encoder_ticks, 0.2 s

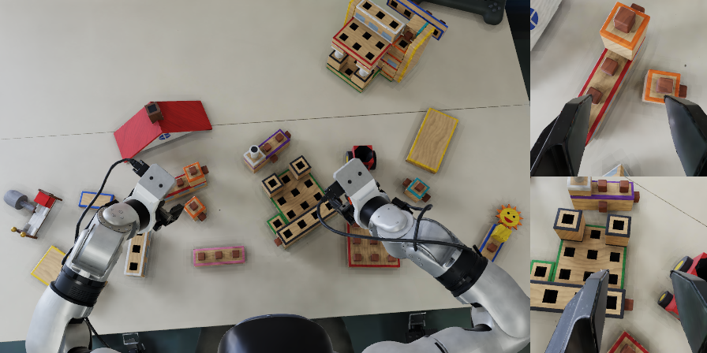R joints -42 -79 32 -28 90 47 -18, 318 -137 117, 66 35 -66, 55 -83 11, 44. L joints -41 67 -24 -12 -53 63 -23, 329 167 78, 48 -38 -79, -68 -73 -5, 52. Camera 69 12 950, 31 -2 -95, -8 -100 0
1574,1154,2408,1734,3075,2582,1849,44,1579,2810,1779,1908,1450,2765,1792,52

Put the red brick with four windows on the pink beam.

1574,1154,2408,1734,3075,2582,1849,44,1474,2833,1633,2072,1610,2602,1539,52
